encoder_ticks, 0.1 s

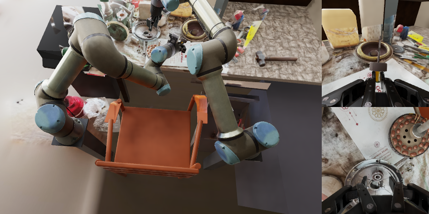R joints 117 -27 26 -92 -79 -31, 706 85 99, -5 19 -98, -85 51 14, 54. L joints 28 -43 97 -199 -62 -197, 597 -106 83, 75 -43 -50, -50 -87 0, 12. Camera -258 -27 984, 41 2 -91, 7 -100 1
3377,1745,2340,1003,1146,1698,54,2361,1561,3149,-221,1343,-198,12

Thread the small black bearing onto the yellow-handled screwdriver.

3385,1771,2297,1018,1134,1705,54,2361,1561,3149,-221,1343,-198,0
